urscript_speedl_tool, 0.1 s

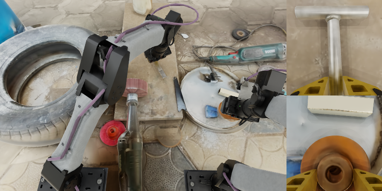R 331 559 242, 11 92 37, 96 0 -29, 42. L 39 544 492, -11 90 42, 92 -7 38, 16. Camera 625, -1 88 48, 100 1 0

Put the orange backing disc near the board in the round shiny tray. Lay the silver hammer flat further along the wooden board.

speedl(in_tool([-0.027, 0.009, 0.070, 0.01, -0.05, 0.02]), a=5) # right
rq_move(170) # right
speedl(in_tool([0.007, -0.001, -0.007, 0.00, 0.00, 0.00]), a=5) # left
rq_move(252) # left
